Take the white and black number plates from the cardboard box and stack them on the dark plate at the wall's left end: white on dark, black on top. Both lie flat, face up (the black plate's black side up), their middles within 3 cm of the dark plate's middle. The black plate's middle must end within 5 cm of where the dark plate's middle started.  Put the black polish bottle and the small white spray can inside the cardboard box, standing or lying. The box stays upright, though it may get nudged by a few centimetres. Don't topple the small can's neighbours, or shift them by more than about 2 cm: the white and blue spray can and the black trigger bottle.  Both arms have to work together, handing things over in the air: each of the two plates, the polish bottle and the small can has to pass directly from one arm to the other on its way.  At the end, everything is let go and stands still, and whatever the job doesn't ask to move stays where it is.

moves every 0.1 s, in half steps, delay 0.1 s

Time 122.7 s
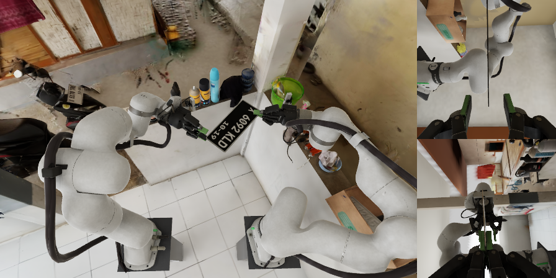C561 R547698396402500519500600500004e640681269 L497699367585502447502400500050e418636304

L520502491501494492500
L515502494503492492500
L511504496503492494500
L510504498503492494500
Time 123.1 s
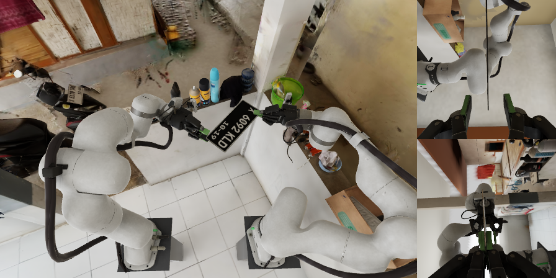C561 R547698396402500519500600500004e640681269 L498699366585501447501400500050e419636304

L510504498503492494500
L510502498503492494500
L510502498503492494500
L510502498503492494500
L510502498503492494500
L510502498505494495500
L509504497505494497500
L504502499504496499500
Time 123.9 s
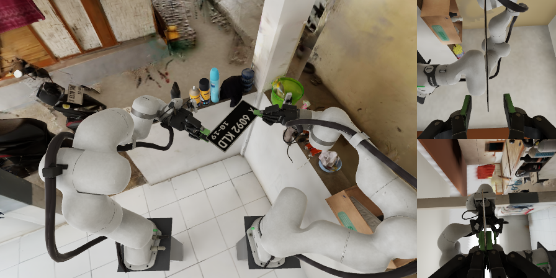C561 R547698396402500519500600500004e640681269 L499699365585499448499400500050e419636304

hold
hold
hold
L502500500502496500460
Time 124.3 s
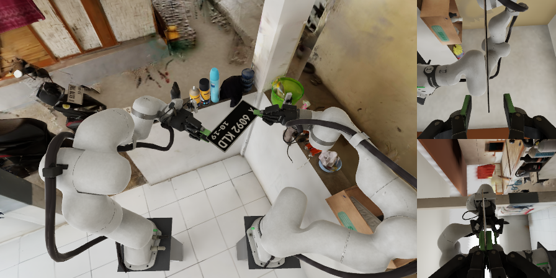C561 R547698396402500519500600500004e640681269 L499699365585499448499400500050e419636304

L502500500502496500460
L500500498502496500460
L500498498502496500465
L498498498500498500476
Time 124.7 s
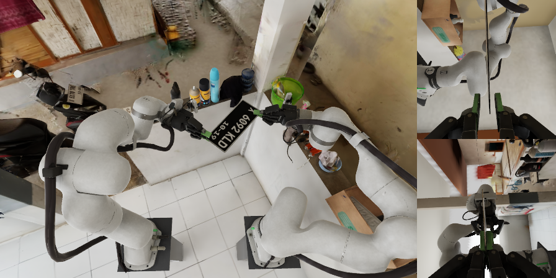C561 R547698396402500519500600500004e640681269 L499700366586499449499400499014e419636304

L498496498500498500486
hold
hold
hold
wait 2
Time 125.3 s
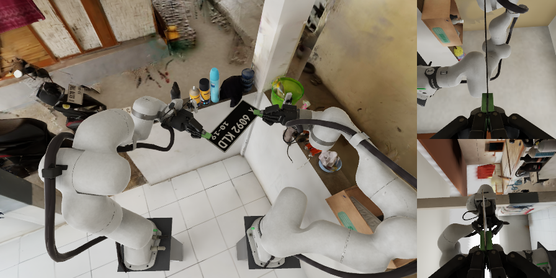C561 R547698396402500518500600500004e640681269 L499700366586499449499400499004e419636303

hold
hold
hold
hold
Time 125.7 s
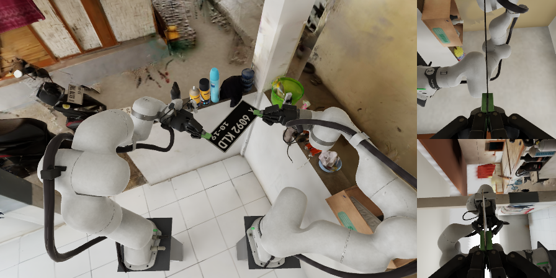C561 R547698396402500518500600500004e640681269 L499700365586499449499400499004e418636303

hold
hold
R502500502500500500540
R502500502500500500540
R518498499500500500540
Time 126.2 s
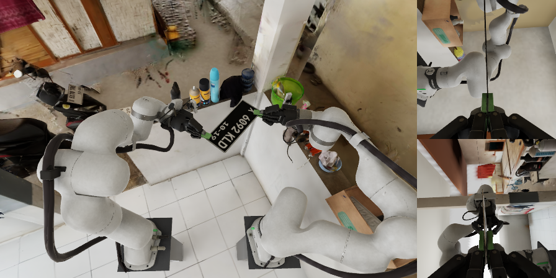C561 R548698396402500518500600500016e640681268 L499700366587499450499400499004e418636303

R531498493500500500539
R544498489500500500529 L457506514500494500497
R551500486500498500520 L412512531500486500497
R553502486500498498510 L370518544500480500497
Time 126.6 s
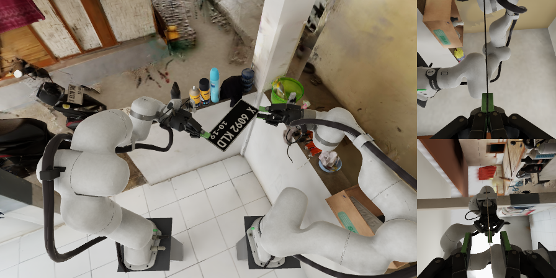C561 R555696395402499520499600501055e639681265 L493700369589500455499400500004e416636303

R551504486 L345520547502480500497
R534506489 L340520542502480498497
R515508492 L344520538502482498497
R503510496 L348524537503484496497
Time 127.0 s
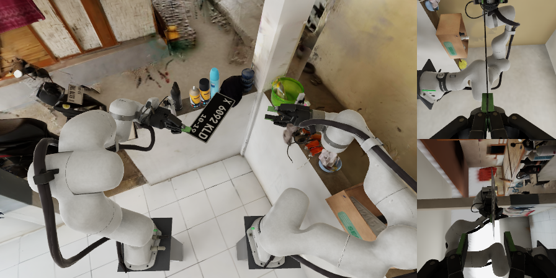C561 R560696394402499521499600501055e638681262 L472702377594500467500400500004e413636303

R494512497 L350528539502484498497
R494512497 L350536541502486498497
R494512497 L347540545502486498497
R494512497 L347544545502488498497
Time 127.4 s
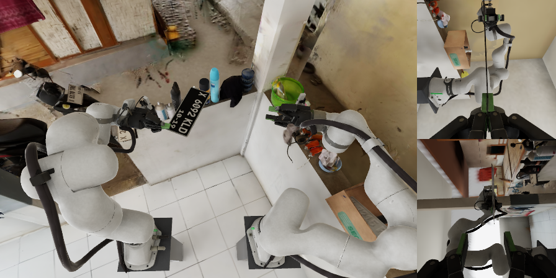C561 R560696394402499521499600501055e638681262 L450705383598499481499400500004e409637305

R494512497 L345548547502488500497
R496510499 L345550545502490500497
R496506501 L344552542502490500497
R496502501 L342556540502490500497
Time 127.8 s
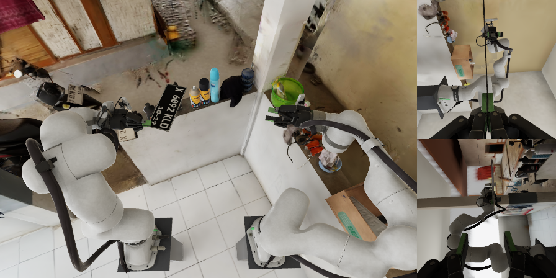C561 R560697393402500519500600500055e638681262 L425711391600499495499400499004e403641315

L342558538502492500497
L341560536500492500497
L343562536500492498497
L343564536500490498497
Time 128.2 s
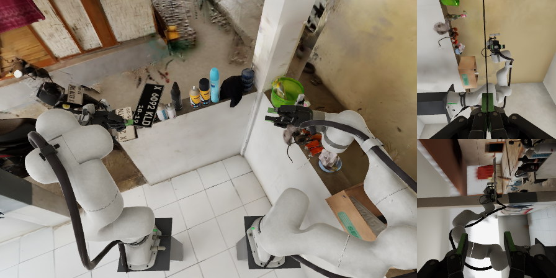C561 R560697393402500519500600500055e638682262 L405716395600501505501400500004e397646323

L343566536503488496497
L341568534503488496497
L342568530503490496497
L344570528503490496497
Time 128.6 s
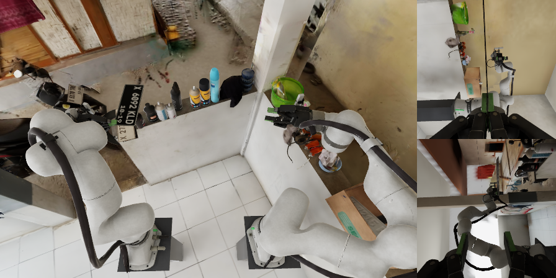C561 R560697394402500519500600500055e639682263 L381724400598501517501400500004e387656331

L344572526503490494497
L352582528503492494497
L358592530501492494497
L385616535501496492497
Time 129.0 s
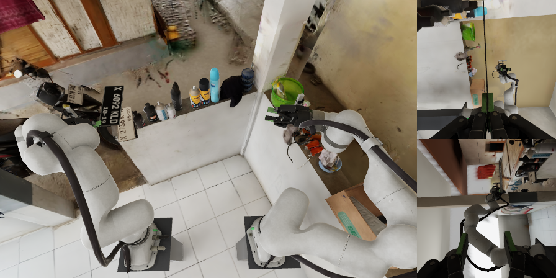C561 R560697394402500519500600500055e639682263 L359733404596502529503400499004e375668336

L409636536501500492497
L447656538501506492497
L475672541499508494497
L494678541501508494497
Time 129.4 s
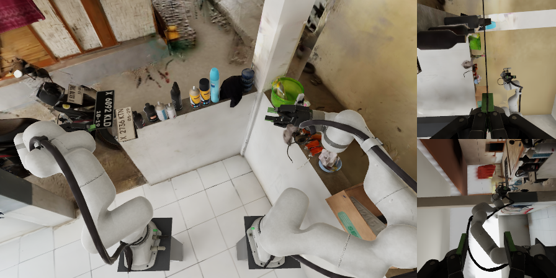C561 R560697394402500519500600500055e639682263 L348752410594501533501400499004e365685339

L502678541501508496497
L500628526503508496497
L496580514505508497497
L491538503505506497497
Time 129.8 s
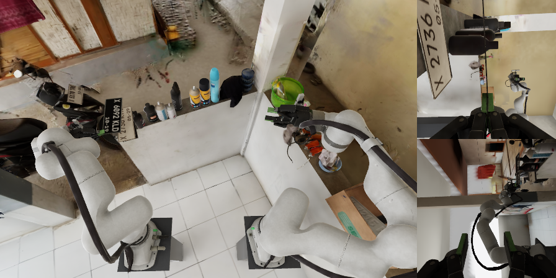C561 R560697394402500519500600500055e639682263 L350772415595501532501400501004e361699342

L490516498505506497497
L493510495505504497497
L497510493503504494497
L501514492503504494497
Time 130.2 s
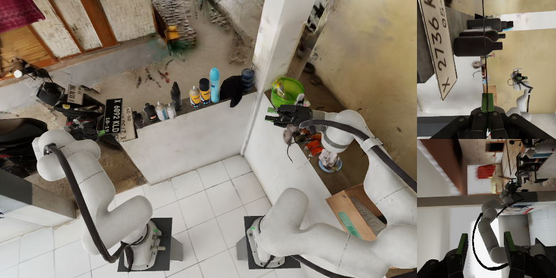C561 R560697394402500519500600500055e639682263 L348772416595502531502400499004e360703342

L501516492501504492497
L503516492501504492497
L503516492501504492497
L501516492501504492497
L501516492501504492497
L501516492501504494497
L513542492501504494497
L525568494501504494497
L525566494501504494497
L531576495503504494497
L531576493505506495497
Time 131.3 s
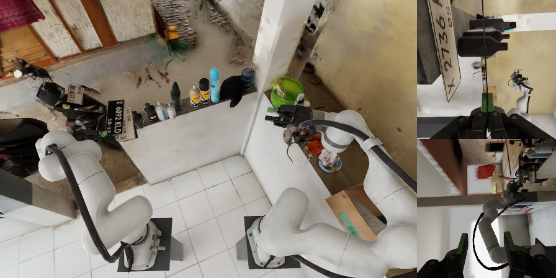C561 R560697394402500519500600500055e639682263 L351779416595501532500400501004e360706343

L531574495505506497497
L523558494507506497497
L519554493506506499497
L515550492506506499497
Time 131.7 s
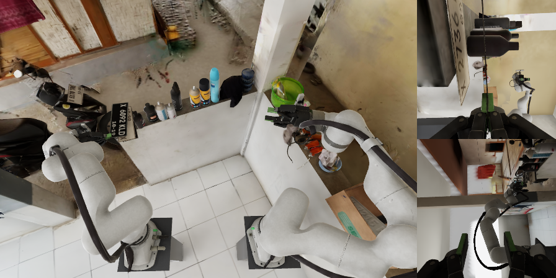C561 R560697394402500519500600500055e639682263 L354785417595500531500400501004e360709343

L515548492506504499497
L515548492506504499497
L513546492504506499497
L513544492504506499497
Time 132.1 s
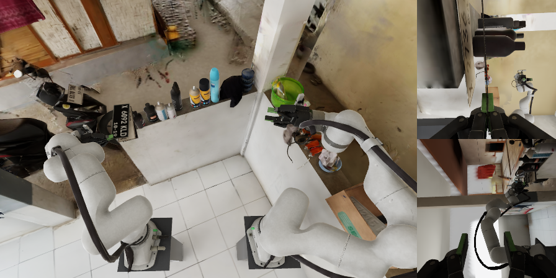C561 R560697394402500519500600500055e639682263 L355788417595501532500400501004e360711343

L511544492505506497497
L511544492505506497497
L512538490507504497497
L508532489507504497497
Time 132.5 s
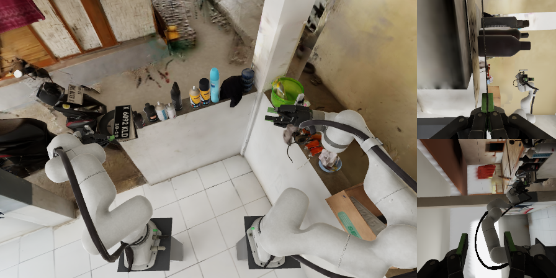C561 R560697394402500519500600500055e639682263 L356791417595501531501400501004e361713344

L506524489507504497497
L505520491507504497497
L505520491507504497497
L506522489505504497497
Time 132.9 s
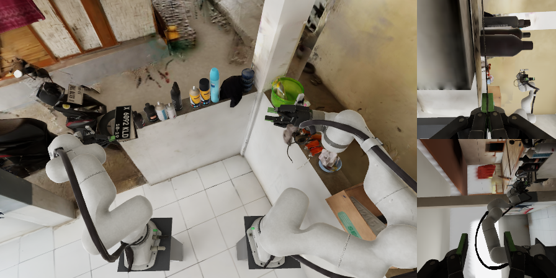C561 R560697394402500519500600500055e639682263 L356791417595501531501400501004e360714343

L506522489505504497497
L506522489505504497497
L506522489505504497497
L506522489505504497497
L506522489505504497497
L506520489505504497497
L504514488
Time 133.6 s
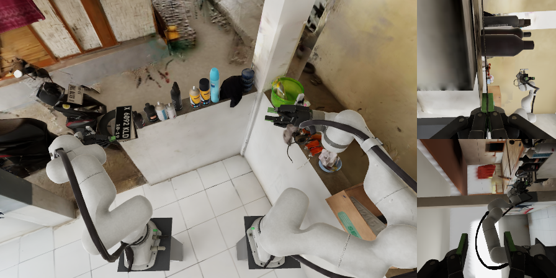C561 R560697394402500519500600500055e639682263 L356793417595500530500400500004e360716343

L501506492
L499500494
L499498494
L499498494
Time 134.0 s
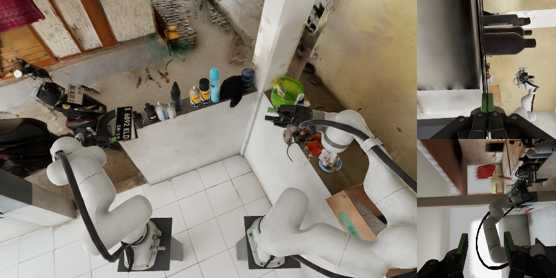C561 R560697394402500519500600500055e639682263 L356794417595499530499400499004e359718342

L501498492
L501498492
L501498492
L501498492
L501498492
L501498492
L501498492
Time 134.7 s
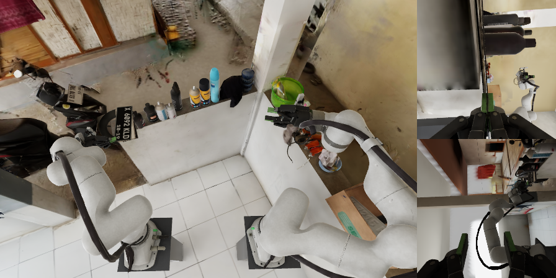C561 R560697394402500519500600500055e639682263 L356794417596499530499400499004e359718342

L501498494
L501498496
hold
hold
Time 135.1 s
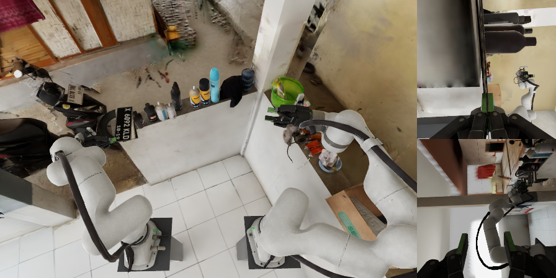C561 R560697394402500519500600500055e639682263 L356794416596499529499400499004e359718342

hold
L500498500500500500540
L500498500500500500540
L500498500500500500540
L500498500500500500540
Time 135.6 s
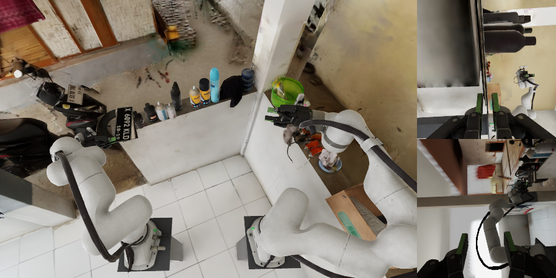C561 R560697394402500519500600500055e639682263 L356794416596499529499400498027e359718342

L500498502500498500540
L500500502500498500540
L500500502500498500535
L500500502498498500525
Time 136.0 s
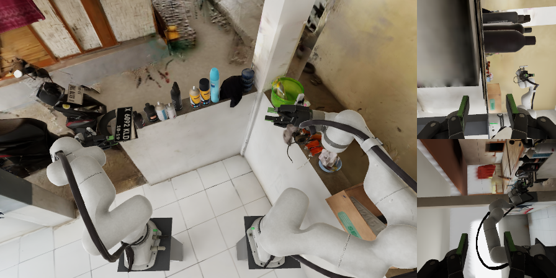C561 R560697394402500519500600500055e639682263 L356794416596499529499400498072e359718342

L500500502498498500515
L500500502498498500505
hold
hold
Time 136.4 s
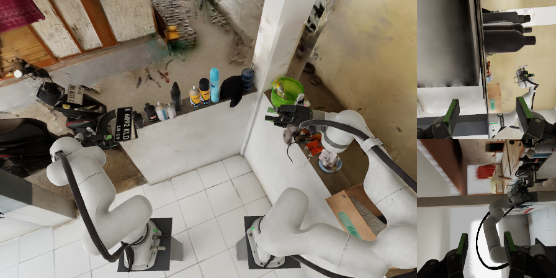C561 R560697394402500519500600500055e639682263 L356794416596499529499400498082e359718342

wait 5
L475496480
L450494458500498502500
L446466457513496510500
L452438460527496520500
L473414478538496528500
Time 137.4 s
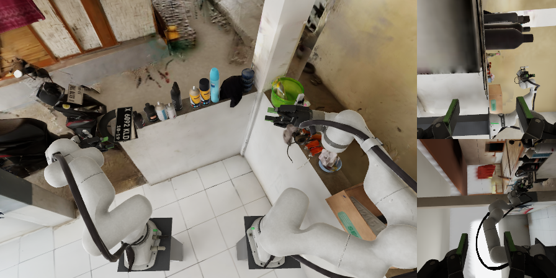C561 R560697394402500519500600500055e639682263 L349793411595501532503400495082e358714340

L493396491541494533500
L510398502543492537500
L521410505543490539500
L535430508543490539500
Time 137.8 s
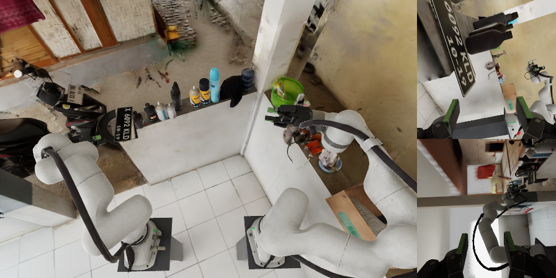C561 R560697394402500519500600500055e639682263 L346777412593509537521407471082e360698340

L543446509541490539500
L553466512541488539500
L558480515543488539500
L562490518543488539500
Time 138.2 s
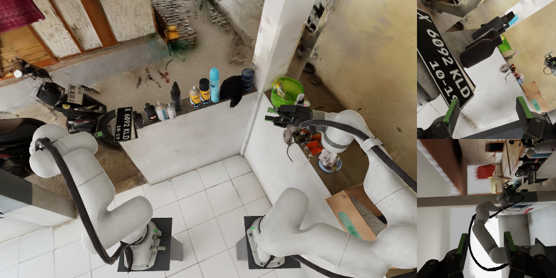C561 R560697394402500519500600500055e639682263 L351772414589516542536418456082e367684341

L563496524543486537500
L562496528545486537500
L562498530545486537500
L562496532545486537500
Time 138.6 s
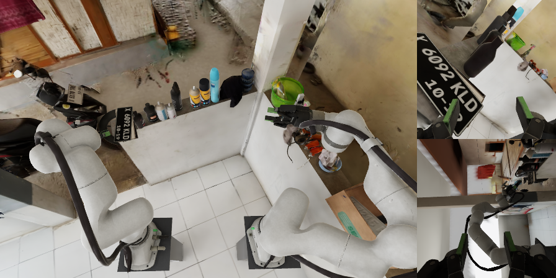C561 R560697394402500519500600500055e639682263 L359773418583522551552437442082e374674340

L562494532545486537500
L560494534545486537500
L560494534545486537500
L558494533545486537500
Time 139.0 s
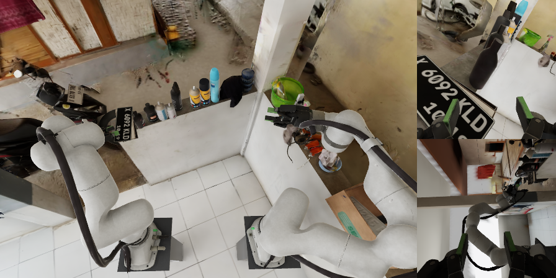C561 R560697394402500519500600500055e639682263 L367773423576523560564462433082e380667339

L558494531543486537500
L556494531543486539500
L554494533543486539500
L539492522530490529500
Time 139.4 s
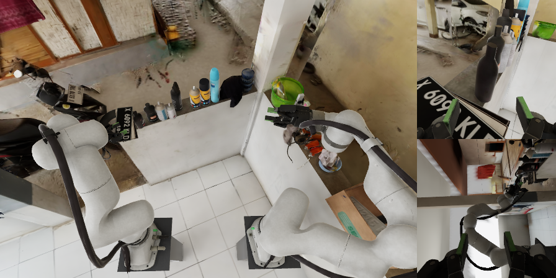C561 R560697394402500519500600500055e639682263 L377774428568520570573492432082e385663338

L522492514517494519500
L505490507508496511500
L495490507505496507500
L495490507503496507500
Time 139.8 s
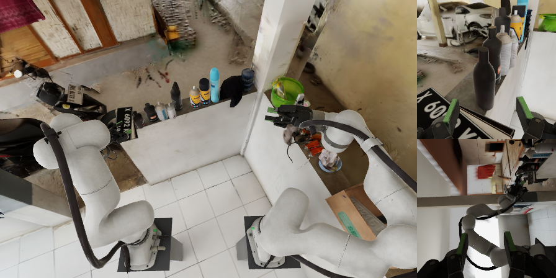C561 R560697394402500519500600500055e639682263 L379774428567520572573498432082e387661338

L495492507501496504500
L495492507501496504500
L495492507
L495494509
L495494509
L495494509
L495494509
L495494509
